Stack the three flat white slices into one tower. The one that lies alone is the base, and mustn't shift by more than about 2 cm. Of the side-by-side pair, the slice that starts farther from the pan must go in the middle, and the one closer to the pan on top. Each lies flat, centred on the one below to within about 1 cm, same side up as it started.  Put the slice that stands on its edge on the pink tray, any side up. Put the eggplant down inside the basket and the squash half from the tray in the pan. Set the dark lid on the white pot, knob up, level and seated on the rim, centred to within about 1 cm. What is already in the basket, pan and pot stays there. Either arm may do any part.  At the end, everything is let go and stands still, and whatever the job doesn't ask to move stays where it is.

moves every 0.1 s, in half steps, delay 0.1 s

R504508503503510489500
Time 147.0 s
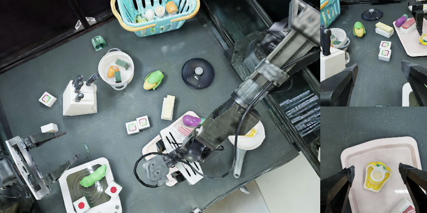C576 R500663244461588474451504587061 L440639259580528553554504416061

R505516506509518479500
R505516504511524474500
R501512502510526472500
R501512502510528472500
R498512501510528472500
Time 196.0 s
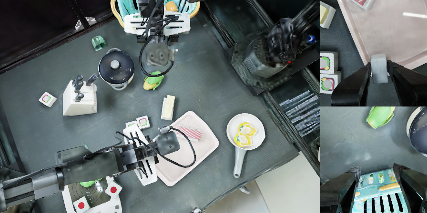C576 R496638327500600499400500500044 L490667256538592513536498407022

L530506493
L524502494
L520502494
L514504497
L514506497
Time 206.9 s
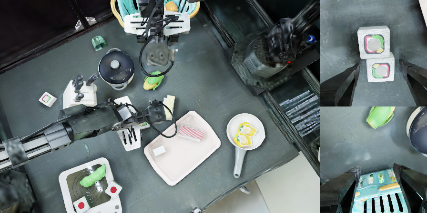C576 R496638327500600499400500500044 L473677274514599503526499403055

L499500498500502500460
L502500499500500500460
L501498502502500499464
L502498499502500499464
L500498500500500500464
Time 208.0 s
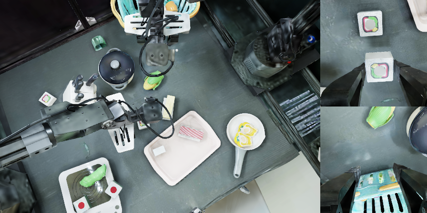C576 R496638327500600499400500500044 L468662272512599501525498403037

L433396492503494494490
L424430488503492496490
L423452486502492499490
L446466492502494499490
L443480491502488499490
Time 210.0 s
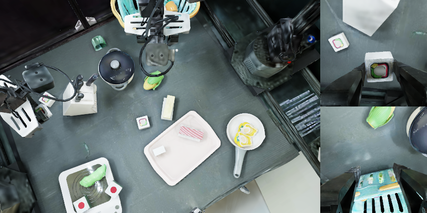C576 R496638327500600499400500500044 L413644280512599509564499423037

L464510548500484500490
L463514558502482499490
L452518568502478499490
L464512553502484499490
L479532541502484499490
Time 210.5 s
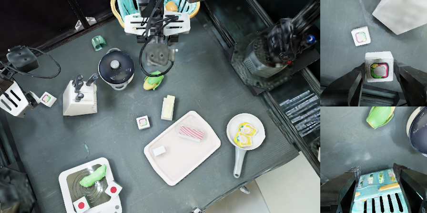C576 R496638327500600499400500500044 L403648290510599510575499433037

L488554538501480497490
L487568536501478497490
L489552522500482500490
L498548513500490500490
L504548507
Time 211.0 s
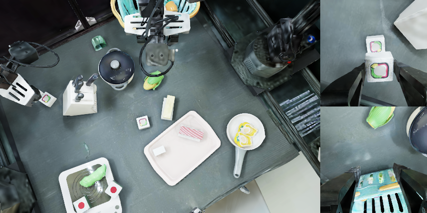C576 R496638327500600499400500500044 L400658297509599512582499443037

L504550503498496501490
L504542503
L504534503
L503524501
L504520500
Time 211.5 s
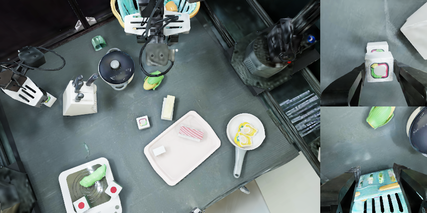C576 R496638327500600499400500500044 L400666298509599512583499445037

L504520498
L504522498
L504522498
L506520499
L506512499
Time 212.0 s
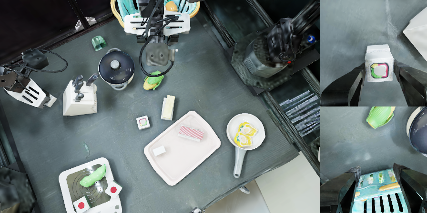C576 R496638327500600499400500500044 L400670298509599512584499445037

L504506500
L504502498
L504502498
L504502498
L504502498
L504502498
L504502498
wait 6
L501498502500498500515
L501498502500498500515
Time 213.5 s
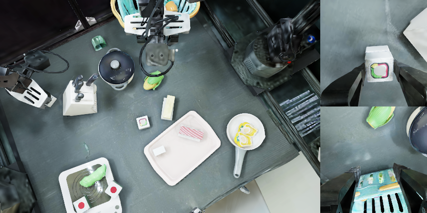C576 R496638327500600499400500500044 L400671298509599512584499445037

L501500502500498500513
hold
hold
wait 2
L497466499
L496432497
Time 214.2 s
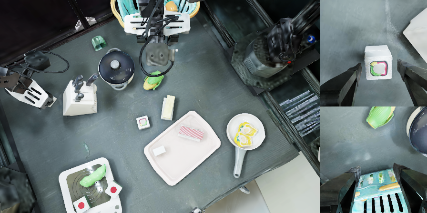C576 R496638327500600499400500500044 L400671298508599511584499446050

L512402480
L527390461
L545420444502510499500
L551454439501518502500
L553476438499520503500
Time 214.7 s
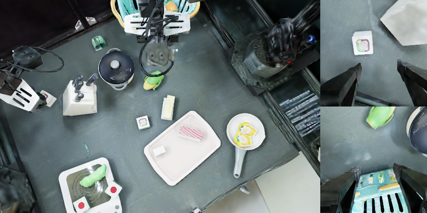C576 R496638327500600499400500500044 L405654291509599511583499444050

L532490454499514503500
L532496454498514501500
L536500447497516504500
L550500433497520504500
L535500450497516504500
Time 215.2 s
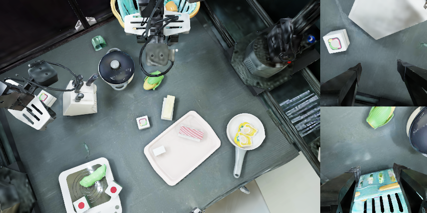C576 R496638327500600499400500500044 L415652280508599509575500434050

L534500453497516504500
L537502451497516504500
L552502436497520504500
L537502454499514503500
L539504462499514503500
